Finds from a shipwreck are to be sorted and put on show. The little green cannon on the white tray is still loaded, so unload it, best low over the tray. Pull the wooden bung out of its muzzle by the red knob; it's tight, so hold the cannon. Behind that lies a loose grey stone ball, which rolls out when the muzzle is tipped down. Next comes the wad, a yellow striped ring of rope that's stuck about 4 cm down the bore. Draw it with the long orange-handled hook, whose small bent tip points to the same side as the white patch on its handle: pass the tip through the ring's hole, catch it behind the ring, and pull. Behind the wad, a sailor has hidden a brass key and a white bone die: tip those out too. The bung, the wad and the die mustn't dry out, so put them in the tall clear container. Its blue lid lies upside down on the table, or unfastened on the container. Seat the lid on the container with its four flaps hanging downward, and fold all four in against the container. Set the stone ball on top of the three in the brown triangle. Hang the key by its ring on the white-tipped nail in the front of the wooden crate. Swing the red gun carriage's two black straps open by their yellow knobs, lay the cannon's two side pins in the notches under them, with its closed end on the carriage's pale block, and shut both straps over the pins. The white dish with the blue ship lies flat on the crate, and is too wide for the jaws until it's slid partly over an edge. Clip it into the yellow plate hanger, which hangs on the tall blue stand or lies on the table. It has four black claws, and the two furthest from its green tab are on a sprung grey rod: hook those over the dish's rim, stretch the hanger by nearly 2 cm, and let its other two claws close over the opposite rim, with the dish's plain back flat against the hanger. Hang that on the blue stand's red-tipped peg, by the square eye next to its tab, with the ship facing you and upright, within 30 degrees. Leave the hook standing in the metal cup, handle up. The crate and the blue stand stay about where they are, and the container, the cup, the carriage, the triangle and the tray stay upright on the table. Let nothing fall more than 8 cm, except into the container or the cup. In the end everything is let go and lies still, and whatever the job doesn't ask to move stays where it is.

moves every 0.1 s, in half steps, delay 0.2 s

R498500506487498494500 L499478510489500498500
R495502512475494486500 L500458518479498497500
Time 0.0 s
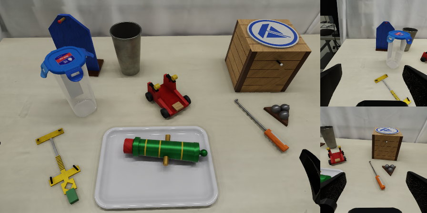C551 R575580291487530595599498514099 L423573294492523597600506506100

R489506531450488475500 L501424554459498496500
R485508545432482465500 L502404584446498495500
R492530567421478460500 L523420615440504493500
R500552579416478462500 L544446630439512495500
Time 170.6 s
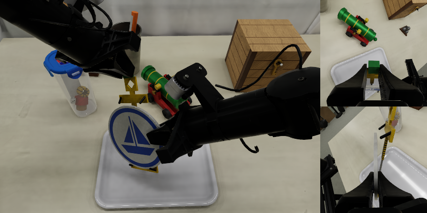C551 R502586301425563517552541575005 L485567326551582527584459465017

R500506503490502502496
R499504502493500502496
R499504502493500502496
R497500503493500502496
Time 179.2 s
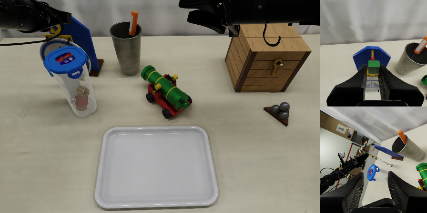C551 R514554348412527539540586533039 L438566369505557582600502492017

L503492515
L502492507
L502490504
L502490504
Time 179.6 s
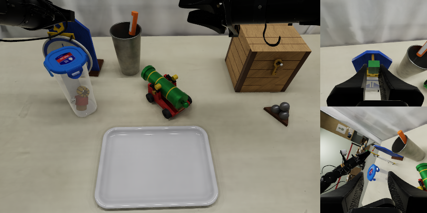C551 R514554348412527539540586533039 L438567372505557582600502492017

L502490504
L502494504
hold
hold
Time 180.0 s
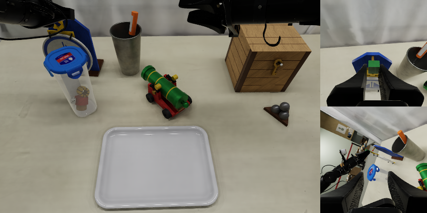C551 R514554348412527539540586533039 L438566373505556583600502492017

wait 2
L501502498500500503490
hold
L502500501
L503502503
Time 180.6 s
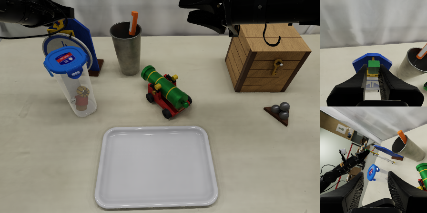C551 R514554348412527539540586533039 L438566373505556583600503493017

L505502507
L505502512
L505502515
L506502518
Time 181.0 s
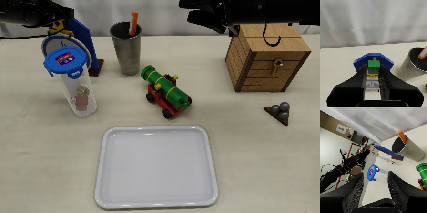C551 R514554348412527539540586533039 L437566373504556583600503493017

L507502519
L506504521
L506504521
L506504521
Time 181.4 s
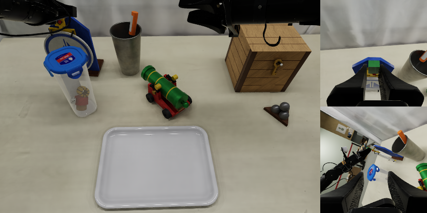C551 R514554348412527539540586533039 L438567377504556583600503493017

L504504517
L504502514
L505500507
L503498503
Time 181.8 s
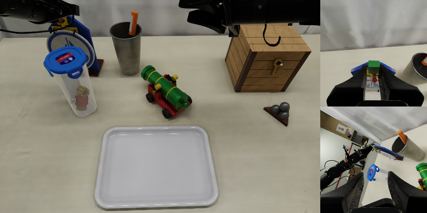C551 R514554348412527539540586533039 L438568380504556583600503493017

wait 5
L503500500
L503502500
L503504500499500502524
L502506501497500500524
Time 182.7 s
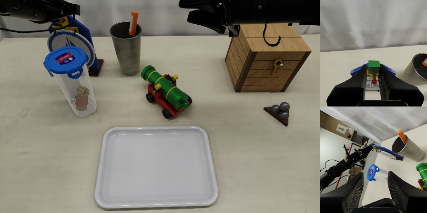C551 R514554348412527539540586533039 L438568380504556583600503493017

L500506500498500499518
L500512497
L498516496
L498516496
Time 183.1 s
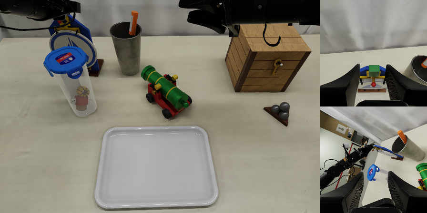C551 R514554348412527539540586533039 L439566381505555583600504492040

L498514493
L497512492
L496504480
L495494472
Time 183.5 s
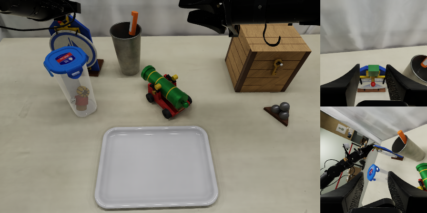C551 R514554348412527539540586533039 L439567381505555583600503492040

L494480461
L494472452
L493470447
L492470445
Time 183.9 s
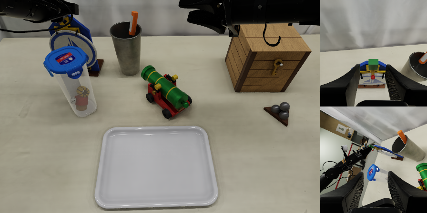C551 R514554348412527539540586533039 L438565377505556583600503492040

L493468438
L491464431
L490460426
L490460426
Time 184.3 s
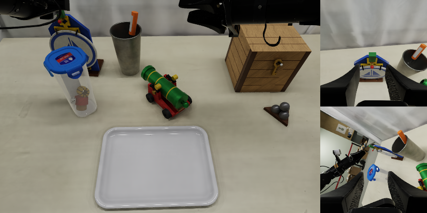C551 R514554348412527539540586533039 L438558367505555583600503492040

L490470438
L492480451
L494494471
L494504482
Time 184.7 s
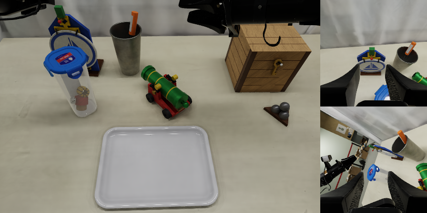C551 R514554348412527539540586533039 L437550357505555584600502492040

L495508490
L495508493
L495506493
L495506493
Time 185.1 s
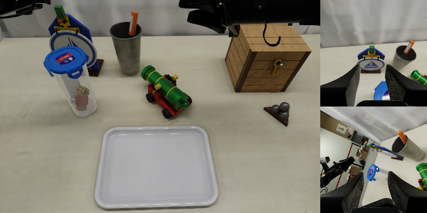C551 R514554348412527539540586533039 L437550356505555583600502492040

L497506495
L498504496
hold
hold
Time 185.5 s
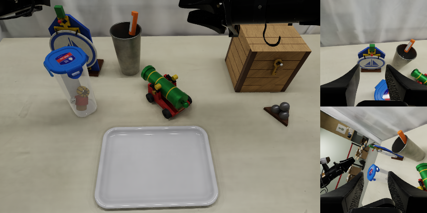C551 R514554348412527539540586533039 L437550355505556583600503492040

hold
hold
hold
hold
